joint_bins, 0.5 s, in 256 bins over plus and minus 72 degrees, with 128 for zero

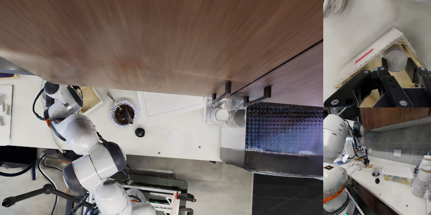R joints 21 36 16 -107 -18 141 132, 515 383 64, 1 0 -100, 100 10 1, 30. Camera 350 -92 1560, 11 1 -99, 13 -99 1

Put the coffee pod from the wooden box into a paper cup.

124 109 133 129 137 109 121 0
